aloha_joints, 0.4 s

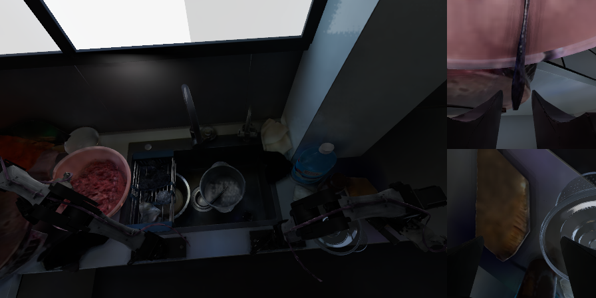R joints -84 87 75 -53 12 63, 30 -576 153, -17 -42 -89, -52 80 -28, 87. L joints 62 122 116 -86 -19 111, 124 636 148, -30 13 -95, -75 -65 15, 32. Camera -99 -26 977, 47 -2 -88, -8 -100 -2
[1.075, 2.136, 2.031, -1.501, -0.330, 1.944, 0.37, -1.474, 1.527, 1.310, -0.931, 0.207, 1.102, 1.00]

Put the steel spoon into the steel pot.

[1.069, 2.116, 1.996, -1.489, -0.323, 1.941, 0.33, -1.474, 1.527, 1.310, -0.931, 0.207, 1.102, 1.00]
